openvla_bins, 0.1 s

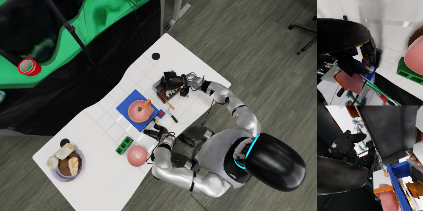R 31 -165 871, -52 -60 61, -81 58 -12, 28, tips -9 66 128, 1 103 125, -44 51 62. L -73 146 829, -94 -33 6, 3 -28 -96, 23, tips -14 -72 125, -13 -103 124, -52 -48 59. Camera 950, 0 -24 -97

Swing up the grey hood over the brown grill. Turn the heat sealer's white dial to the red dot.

128 128 128 128 128 128 80 128 128 128 128 128 128 128 128 128 128 128 128 128 128 128 77 128 128 128 128 128 128 128 128 128
